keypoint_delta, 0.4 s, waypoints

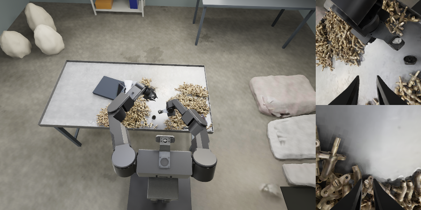R 129 1341 709, 11 99 6, -13 -4 99, 16. L -6 1181 768, 65 76 -8, -58 42 -70, 26. Camera 1373, 1 86 52, 100 -1 0

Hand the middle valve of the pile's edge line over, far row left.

R500501500499498516503500484 L500500500497502496502498503
